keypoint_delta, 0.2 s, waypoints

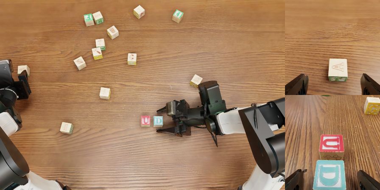R 64 868 219, -91 41 -1, -1 1 100, 60. L -402 820 359, -12 50 86, 99 2 13, 55. Camera 892, 1 94 33, 100 -1 0

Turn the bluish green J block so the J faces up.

R498490507499502498499495507 L498532520501507494509510496
